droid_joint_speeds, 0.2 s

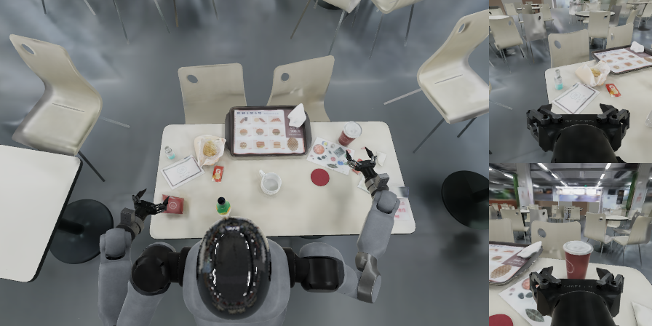R joints -75 54 53 75 25 -7 -39, 538 -538 116, 94 18 -30, 18 -98 0, 92. L joints 129 -70 -75 -135 -28 31 32, 300 347 174, 78 -22 -59, -28 -96 -1, 102. Camera -18 -14 1363, 36 0 -93, 1 -100 1

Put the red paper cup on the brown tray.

[0.06, 0.01, -0.02, -0.06, -0.03, 0.04, 0.04, 0.10, 0.00, 0.00, 0.00, 0.00, 0.00, 0.00, 0.00, 0.00]
